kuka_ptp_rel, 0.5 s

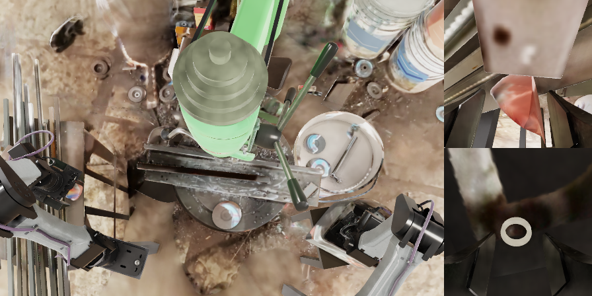R joints -14 158 41 49 5 15, 257 -380 -259, 34 -18 -93, -50 -87 -2, 58. L joints 57 112 39 -11 -6 -23, 126 514 -91, -3 14 -99, 98 -17 -6, 75. Camera 119 24 965, 25 8 -96, 29 -96 0

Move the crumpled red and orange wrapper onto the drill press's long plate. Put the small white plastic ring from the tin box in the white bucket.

R: PTP_REL {A1 -0.17, A2 -0.05, A3 -0.05, A4 0.05, A5 -0.06, A6 -0.16}
R: GRIP(56.7)
L: PTP_REL {A1 0.21, A2 0.07, A3 0.37, A4 -0.45, A5 0.20, A6 0.12}
L: GRIP(7.2)
